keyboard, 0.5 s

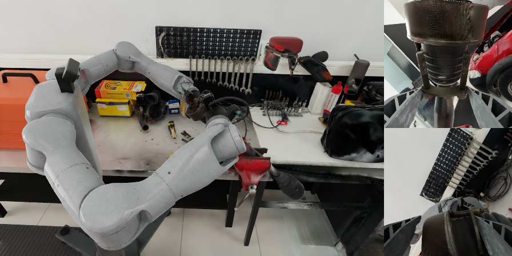R 71 420 720, -5 10 99, 45 89 -6, 66. L 67 512 783, 39 -3 -92, -70 63 -32, 54. Camera 808, 0 59 81, 100 0 0

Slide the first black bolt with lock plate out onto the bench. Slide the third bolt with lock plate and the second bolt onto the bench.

R> r1 L> a2 f2 w7 x7
